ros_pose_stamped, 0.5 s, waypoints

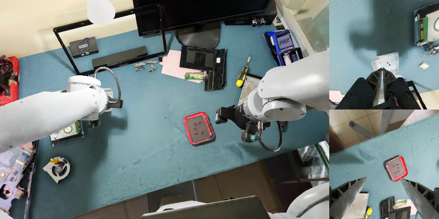R 243 -189 110, 0 21 -98, 31 93 20, 78. L 402 186 42, 28 -2 -96, 23 97 4, 1. Camera 110 29 824, 29 -4 -96, -15 -99 0
right_pose: {position: {x: 0.2432, y: -0.1889, z: 0.1098}, orientation: {x: -0.154, y: -0.982, z: -0.105, w: 0.017}}
right_gripper: {position: 0.0781}
left_pose: {position: {x: 0.4016, y: 0.1861, z: 0.0418}, orientation: {x: 0.119, y: 0.983, z: 0.005, w: 0.143}}
left_gripper: {position: 0.0014}

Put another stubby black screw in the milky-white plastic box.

right_pose: {position: {x: 0.2433, y: -0.1890, z: 0.1098}, orientation: {x: -0.154, y: -0.982, z: -0.104, w: 0.017}}
right_gripper: {position: 0.0784}
left_pose: {position: {x: 0.4047, y: 0.1935, z: 0.0261}, orientation: {x: 0.120, y: 0.983, z: 0.006, w: 0.141}}
left_gripper: {position: 0.0002}
